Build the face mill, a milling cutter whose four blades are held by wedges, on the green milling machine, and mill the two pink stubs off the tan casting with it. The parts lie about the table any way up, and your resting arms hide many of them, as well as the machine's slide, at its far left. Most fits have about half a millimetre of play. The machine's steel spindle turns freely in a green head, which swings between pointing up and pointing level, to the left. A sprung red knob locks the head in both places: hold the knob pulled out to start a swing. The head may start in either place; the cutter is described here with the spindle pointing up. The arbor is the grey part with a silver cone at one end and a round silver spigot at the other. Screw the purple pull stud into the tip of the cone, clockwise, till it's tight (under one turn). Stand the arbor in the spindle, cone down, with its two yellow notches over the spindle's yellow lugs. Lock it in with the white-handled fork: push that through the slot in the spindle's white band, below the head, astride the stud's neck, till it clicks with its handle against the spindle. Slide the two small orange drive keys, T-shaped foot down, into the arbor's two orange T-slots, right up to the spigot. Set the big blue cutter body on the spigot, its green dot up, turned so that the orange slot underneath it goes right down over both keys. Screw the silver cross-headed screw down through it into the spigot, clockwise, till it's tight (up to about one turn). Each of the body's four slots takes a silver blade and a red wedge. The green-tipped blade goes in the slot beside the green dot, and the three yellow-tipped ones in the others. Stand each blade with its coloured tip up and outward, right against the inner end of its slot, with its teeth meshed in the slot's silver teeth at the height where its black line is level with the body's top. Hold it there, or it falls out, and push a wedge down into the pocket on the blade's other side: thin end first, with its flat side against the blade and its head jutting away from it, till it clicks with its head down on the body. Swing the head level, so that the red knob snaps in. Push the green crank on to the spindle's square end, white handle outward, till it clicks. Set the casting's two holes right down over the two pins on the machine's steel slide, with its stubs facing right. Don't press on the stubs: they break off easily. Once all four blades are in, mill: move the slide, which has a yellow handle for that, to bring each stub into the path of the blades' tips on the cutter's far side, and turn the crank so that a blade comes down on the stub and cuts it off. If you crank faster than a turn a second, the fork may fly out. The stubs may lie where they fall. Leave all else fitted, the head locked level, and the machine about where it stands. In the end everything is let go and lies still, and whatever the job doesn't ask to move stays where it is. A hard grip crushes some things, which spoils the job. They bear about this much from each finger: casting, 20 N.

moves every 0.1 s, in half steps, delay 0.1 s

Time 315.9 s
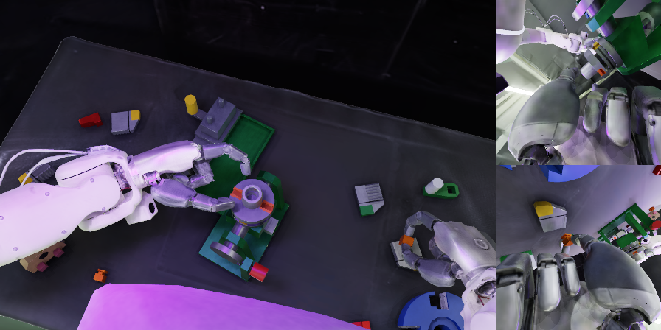C566 R573680293456587524451500413011e611606191 L495649307587527458543501590045e389612257

R527500494502506500492
R527500494500506500492
R528500496500506500492
R528500496500506502492
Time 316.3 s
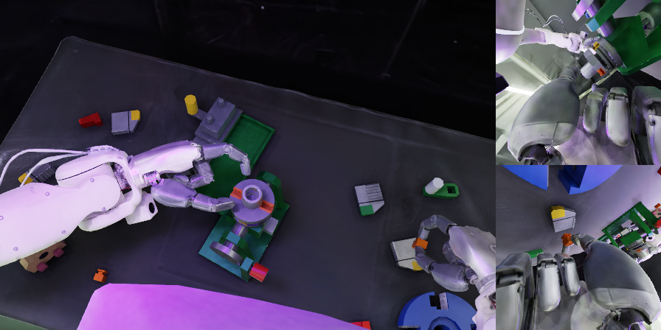C566 R578680291458587526447500415011e612604189 L495649307587527458543501590045e389612257

R528498496
R527498494500504500492
R527500494500506500492
R528502496500506500492
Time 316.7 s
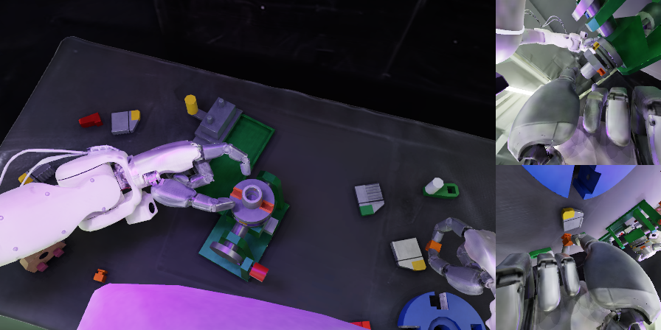C566 R584680290458586528444500417011e612602187 L495649307587527458543501590045e389612257

R528500496500506500492
R526500496502506500492
R523500495502506500492
R521500495
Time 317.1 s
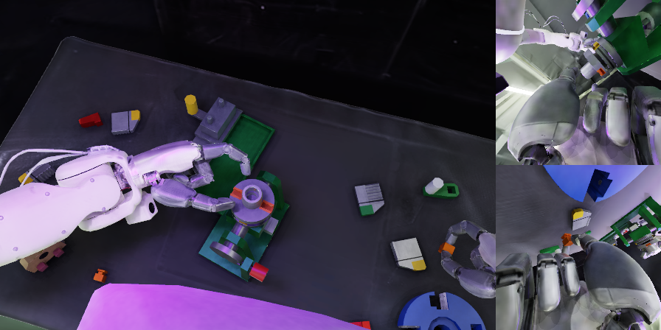C566 R590680289459586530441500420011e613600186 L495649307587527458543501590045e389612257

R520500496500504500492
R516504497
R514506499
R512506499500502500492
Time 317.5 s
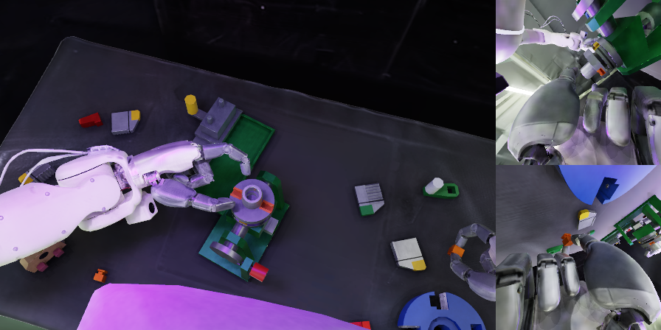C566 R594681289460586531439501421011e613600185 L495649307587527458543501590045e389612257

R510508498
R508506498500502500492
R508504498
R508506498500502500492
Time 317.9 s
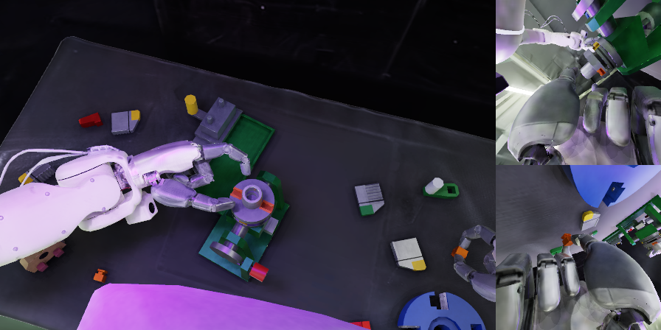C566 R596682288461586532438500422011e613600185 L495649307587527458543501590045e389612257

R506506499
R506504499500502500492
R506502499
R506504499
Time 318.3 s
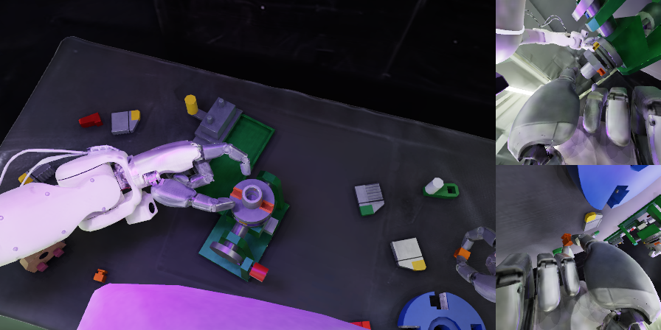C566 R597683288461586532437500422011e613600185 L495649307587527458543501590045e389612257

R506504499500502502492
R506504499
R504504499
R504504499500502500492
